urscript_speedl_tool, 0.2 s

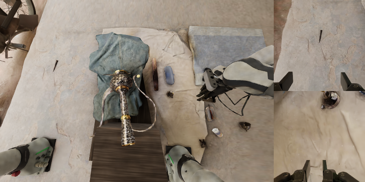R 394 588 74, -22 92 -31, 20 36 91, 26. L -718 294 89, 3 88 47, 100 -1 -4, 88. Camera 685, -2 98 20, 100 2 0

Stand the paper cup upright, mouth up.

speedl(in_tool([-0.092, -0.079, 0.028, -0.02, -0.39, 0.33]), a=5) # right
rq_move(179) # right
speedl(in_tool([0.000, 0.000, 0.000, 0.00, 0.00, 0.00]), a=5) # left
rq_move(0) # left
